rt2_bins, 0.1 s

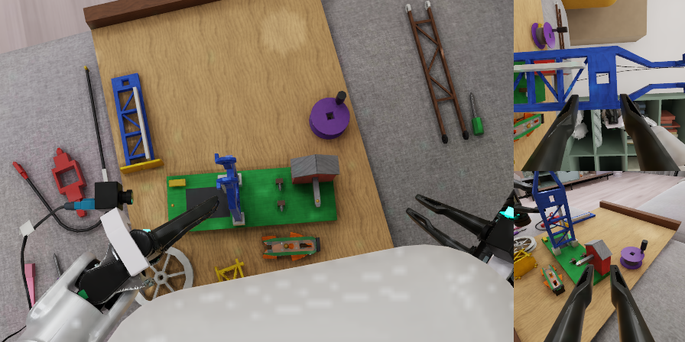R 207 -184 152, 71 66 -25, 68 -74 0, 14. L 258 52 150, 37 -93 -2, -4 -4 100, 36. Camera 163 17 781, 19 -4 -98, -20 -98 0

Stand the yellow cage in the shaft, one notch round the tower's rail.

0 128 128 128 128 128 128 165 127 131 128 135 116 123 8
